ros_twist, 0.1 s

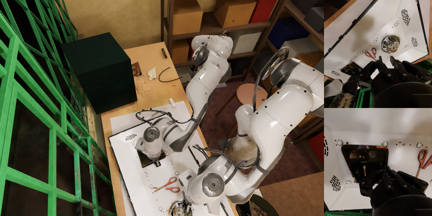R 492 260 69, 1 0 -100, -23 97 0, 11. L 396 498 194, 16 -7 -99, 42 91 0, 38. Camera 522 613 1147, -11 -54 -84, -98 21 0

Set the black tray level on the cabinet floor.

right_twist: {linear: {x: -0.004, y: 0.002, z: 0.002}, angular: {x: 0.00, y: 0.00, z: 0.00}}
right_gripper: {position: 0.000}
left_twist: {linear: {x: 0.000, y: 0.000, z: 0.000}, angular: {x: 0.00, y: 0.00, z: 0.00}}
left_gripper: {position: 0.038}
